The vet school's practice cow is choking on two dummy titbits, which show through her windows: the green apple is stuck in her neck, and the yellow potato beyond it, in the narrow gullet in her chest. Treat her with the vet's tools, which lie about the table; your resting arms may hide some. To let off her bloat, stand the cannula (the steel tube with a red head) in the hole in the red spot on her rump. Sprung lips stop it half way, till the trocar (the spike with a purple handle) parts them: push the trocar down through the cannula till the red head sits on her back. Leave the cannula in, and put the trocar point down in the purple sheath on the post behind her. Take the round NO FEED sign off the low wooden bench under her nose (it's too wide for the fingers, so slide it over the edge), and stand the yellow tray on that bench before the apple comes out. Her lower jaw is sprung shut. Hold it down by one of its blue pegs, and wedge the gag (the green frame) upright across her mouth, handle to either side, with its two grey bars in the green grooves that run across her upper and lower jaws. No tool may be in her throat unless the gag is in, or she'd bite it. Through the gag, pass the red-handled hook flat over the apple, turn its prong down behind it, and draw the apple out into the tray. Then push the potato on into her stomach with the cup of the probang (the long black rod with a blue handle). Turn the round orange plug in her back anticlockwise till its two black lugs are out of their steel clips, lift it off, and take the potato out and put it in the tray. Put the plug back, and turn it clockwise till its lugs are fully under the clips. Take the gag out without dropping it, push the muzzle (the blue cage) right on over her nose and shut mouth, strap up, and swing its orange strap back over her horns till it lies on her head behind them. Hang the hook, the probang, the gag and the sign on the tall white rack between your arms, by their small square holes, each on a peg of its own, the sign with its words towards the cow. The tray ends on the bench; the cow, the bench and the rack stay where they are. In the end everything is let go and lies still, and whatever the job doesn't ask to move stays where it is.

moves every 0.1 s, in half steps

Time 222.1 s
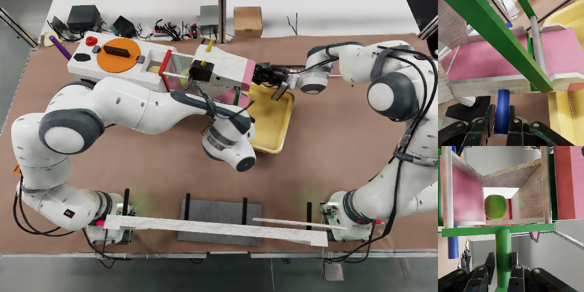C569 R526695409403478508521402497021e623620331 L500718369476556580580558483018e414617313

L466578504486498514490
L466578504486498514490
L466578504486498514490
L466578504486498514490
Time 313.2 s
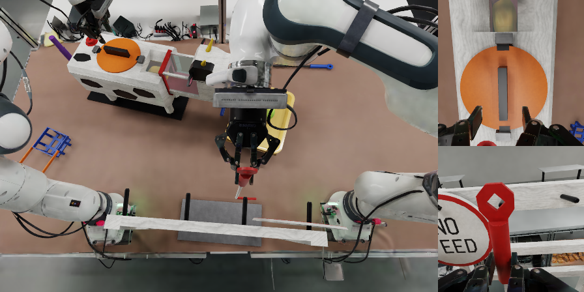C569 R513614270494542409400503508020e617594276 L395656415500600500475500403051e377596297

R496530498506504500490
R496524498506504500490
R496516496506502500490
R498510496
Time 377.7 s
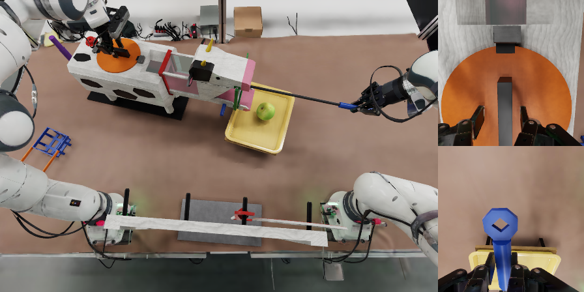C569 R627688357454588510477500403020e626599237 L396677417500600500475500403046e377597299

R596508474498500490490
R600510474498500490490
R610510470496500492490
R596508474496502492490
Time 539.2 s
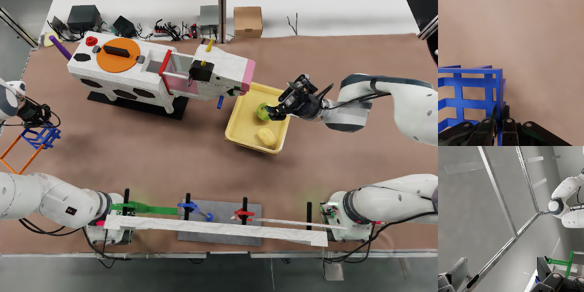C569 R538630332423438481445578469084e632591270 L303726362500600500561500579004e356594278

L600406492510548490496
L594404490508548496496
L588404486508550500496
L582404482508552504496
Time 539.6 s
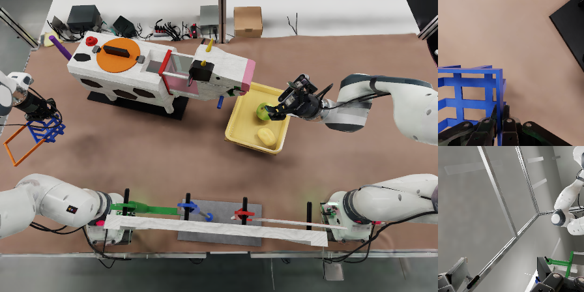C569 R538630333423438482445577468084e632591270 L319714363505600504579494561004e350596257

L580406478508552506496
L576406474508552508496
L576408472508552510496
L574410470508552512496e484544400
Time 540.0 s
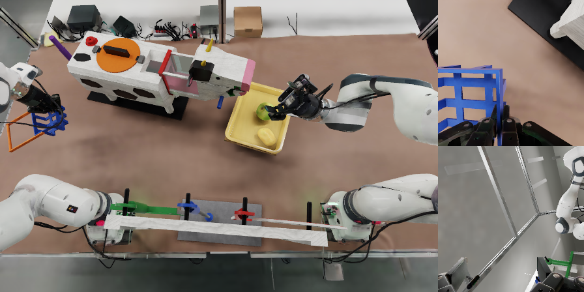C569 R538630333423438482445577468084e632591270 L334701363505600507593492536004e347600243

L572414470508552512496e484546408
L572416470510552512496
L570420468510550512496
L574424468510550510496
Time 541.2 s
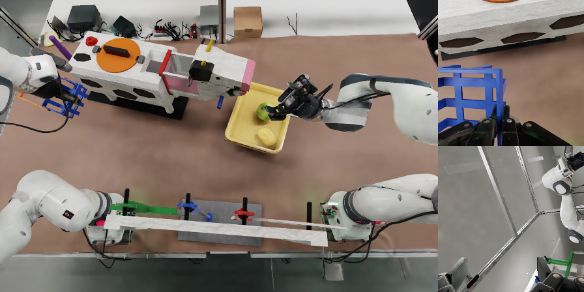C569 R538630332423438481445578469084e632591270 L372672356507597522591503459004e335616225

L566460472508536498496
L554466474506530498496e468526498
L562462474508534500496e464526502
L566460472508536500496
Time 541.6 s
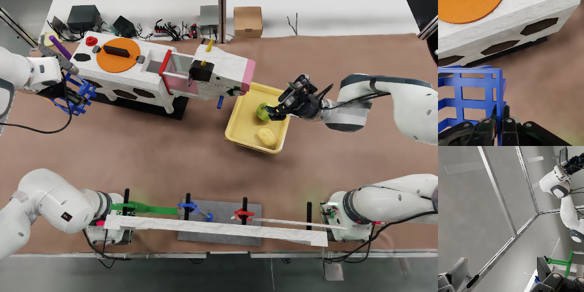C569 R538630332423438481445578469084e632591270 L382667354511596524582505444004e331618226

L556466476508530500496
L562462476508532498496
L568460474510536496496
L558464478508530496496
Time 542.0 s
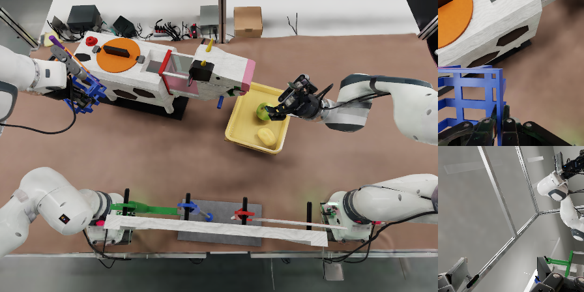C569 R538630332423438481445578469084e632591270 L392663352516595526571507430004e327620228

L564460480510534494496
L572456480512536494496
L560460484510530494496
L566458482512532494496
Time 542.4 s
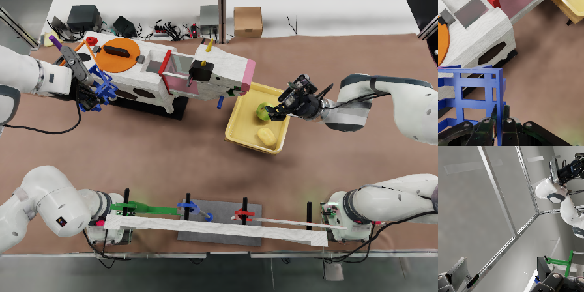C569 R538630332423438481445578469084e632591270 L401660350522594528559510420004e322622231

L572454482514536494496
L560458486512530496496
L566456484512532494496
L572454484512534494496
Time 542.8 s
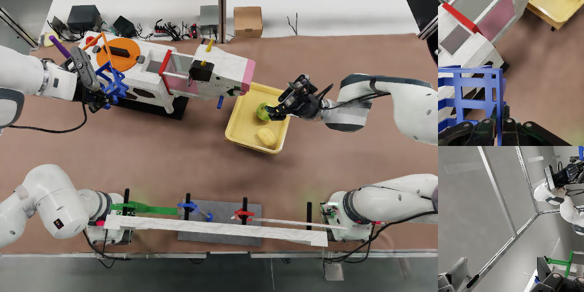C569 R538630332423438481445578469084e632591270 L412656348529591529543515411004e318622236

L562458486512530494496
L568456484512532494496
L574454484514534494496e486492546
L564458488512530496496e490490540
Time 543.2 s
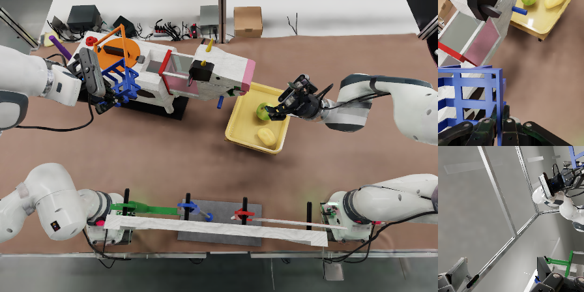C569 R538630332423438481445578469084e632591270 L423651345537588530528521406004e315622241

L570456488514530496496
L576456492514532496496
L568460494512528496496
L574462496512530496496
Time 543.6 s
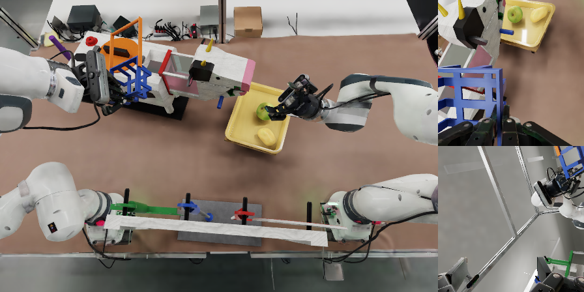C569 R538630332423438481445578469084e632591270 L433647343545584531513528405004e313622246

L574464500512530498496
L572464502512528498496
L554472506506520500496
L546476510506516500496
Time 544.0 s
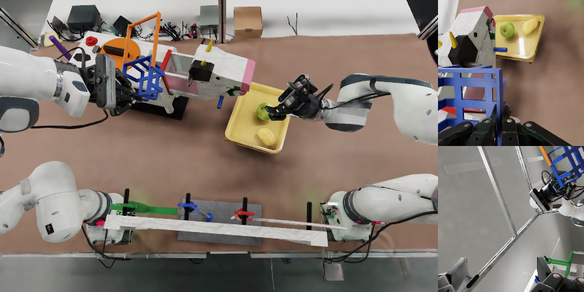C569 R538630332423438481445578469084e632591270 L442643341550581530500535406004e313620252

L540478512504514500496
L538478512506512498496
L534478512504512498496
L530480512504510500496
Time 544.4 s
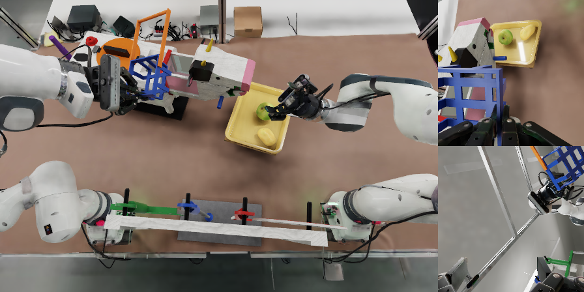C569 R538630332423438481445578469084e632591270 L446642340553579530495538408004e313618255

L528482512502508500496
L526482512502508500496
L528482514502508500496
L526484514502506500496
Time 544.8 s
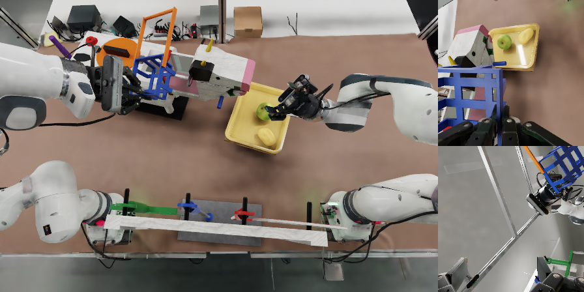C569 R538630332423438481445578469084e632591270 L449640340555578529491541409004e314618257

L520486514
L514488514
L510488516
L508488516
L508488516
L508490516
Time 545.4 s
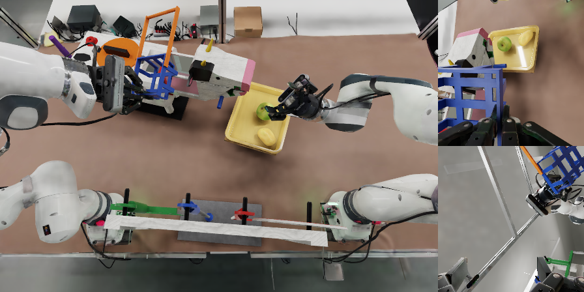C569 R538630332423438481445578469084e632591270 L450640340555578529490541410004e314617258

L508490514
L508492514
L506492512
L504494510
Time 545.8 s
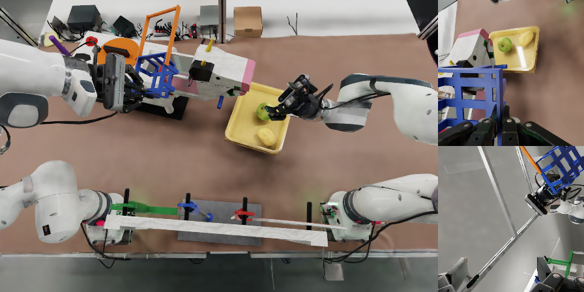C569 R538630332423438481445578469084e632591270 L451639341556578529490541409004e315616259

L504494510
L502494510
L502494510
L502494510
L502494510
L502494510
L502496508
L502498506
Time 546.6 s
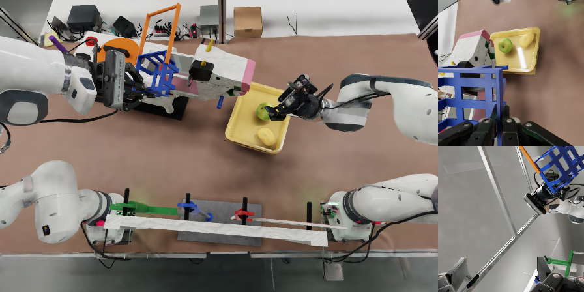C569 R538630332423438481445578469084e632591270 L451639341556578529490541409004e315616260

hold
L498502502
L496502502
L494502502
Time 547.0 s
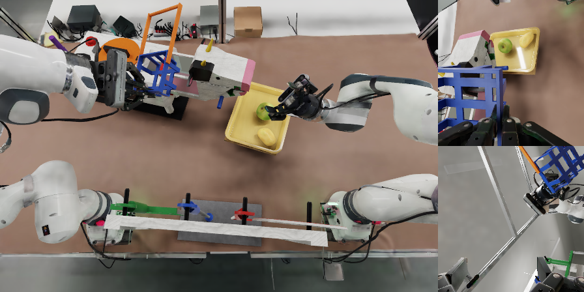C569 R538630332423438481445578469084e632591270 L452639342556578528490540409004e315615260

L494500502
L494500502
L494500502
L522492500510512500496
L552482498518522500496
L556480498518524498496
L574476500520528498496
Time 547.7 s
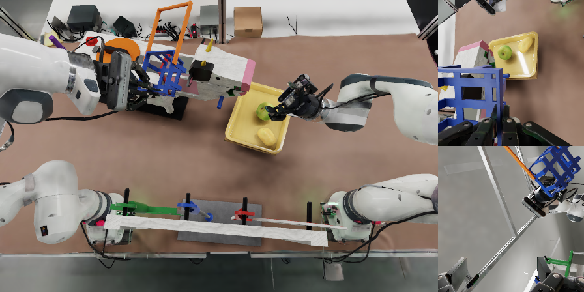C569 R538630332423438481445578469084e632591270 L457636340559576528481546413004e316614264

L582474504524530496496
L568478506522524496496
L572476504524526496496
L578474502526530496496
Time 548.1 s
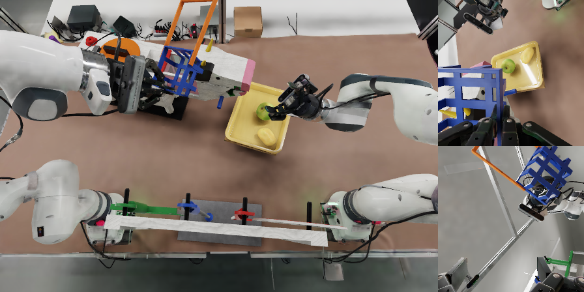C569 R538630332423438481445578469084e632591270 L468633340564572526470556423004e320610272

L562476504522524498496
L568476502524528498496
L576474502528530498496
L560476502522524496496
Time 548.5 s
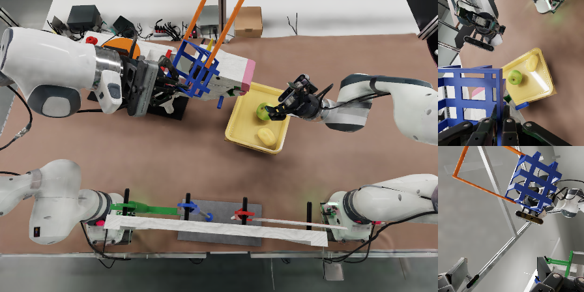C569 R538630332423438481445578469084e632591270 L479630339569568524459564435004e325607279

L568476498524528496496
L576474498528530498496
L558478500522524498496
L568480498522526498496
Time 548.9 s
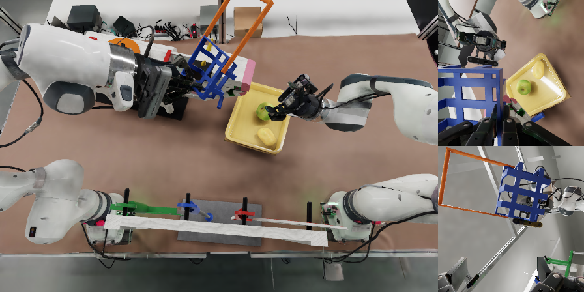C569 R538630332423438481445578469084e632591270 L488628338573565521452570448004e329605285

L574480500524528498496
L562484502522522496496
L562494504518518496496
L556504508514512498496
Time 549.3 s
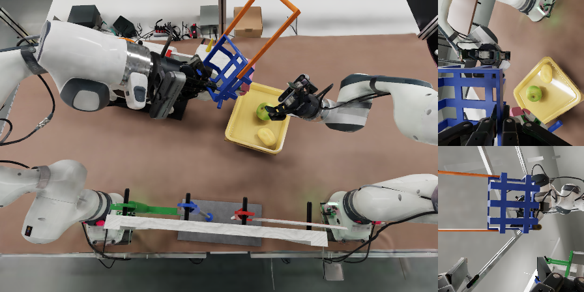C569 R538630332423438481445578469084e632591270 L498626337576563518446576463004e337603291

L552508510512510498496
L544508510508506498496
L536508510506504498496
L528506510
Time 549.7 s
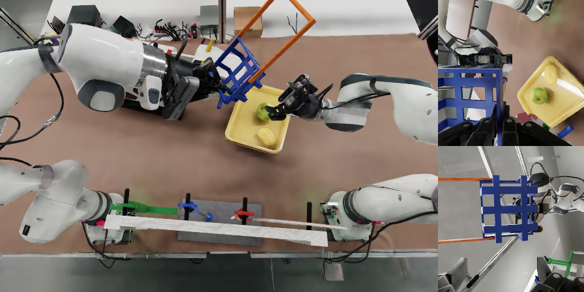C569 R538630332423438481445578469084e632591270 L505629338576563517444577468004e343601294

L522506510
L518506510
L516506508
L516506508
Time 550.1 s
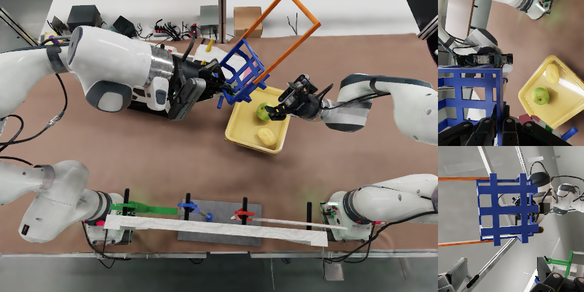C569 R538630332423438481445578469084e632591270 L508631339576563518444577469004e346600294

L516506508
L510502506
L506498504
L502496504
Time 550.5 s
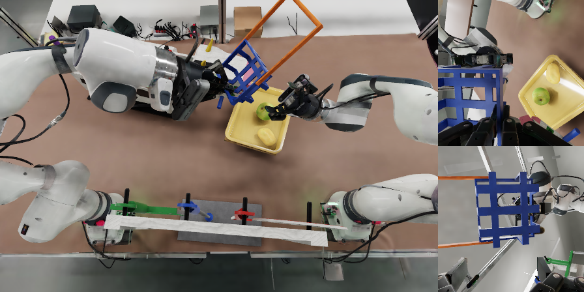C569 R538630332423438481445578469084e632591270 L509632339576563518444577470004e347599295

L502494504
L500494502
L500496502
L500496502
L500496502
L500496502
L500496502
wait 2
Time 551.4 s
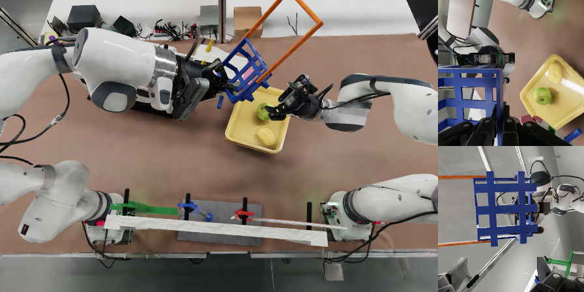C569 R538630332423438481445578469084e632591270 L509631340576562518445578469004e347599295

hold
hold
hold
hold
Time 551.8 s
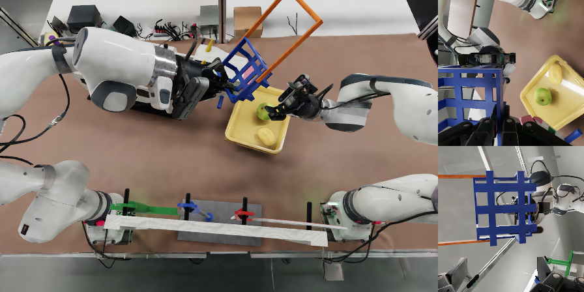C569 R538630332423438481445578469084e632591270 L509631340577562518445578469004e347599295

hold
hold
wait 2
R482492496498500510500
R466486494496502520500
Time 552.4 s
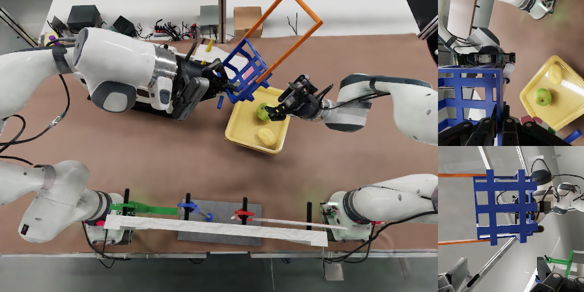C569 R538630331424438480445577468084e632592271 L509631340577562518445577469004e347599295

R450478496494502526500
R438476502490504530500
R438474508492504524500
R444472514494506518500
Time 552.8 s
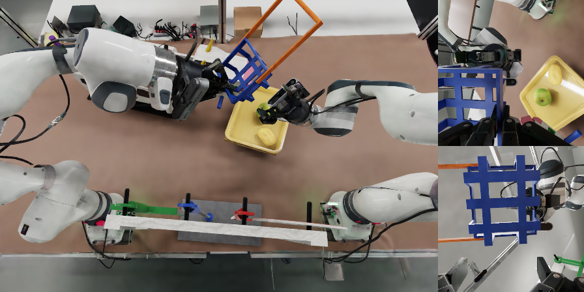C569 R533627328431430481438571466084e630592274 L509631340577562518445577469004e347599295

R452470516494506512500
R460466516496506508500
R460466512496506504500
R458466512496506502500
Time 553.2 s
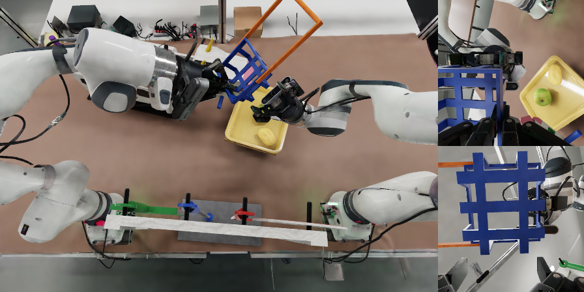C569 R528623328434427482435568466084e628592276 L509631340577562518445577469004e347599295

R458464510496504502500
R458462506496504502500
R466468506494504500500
R474476508494504500500
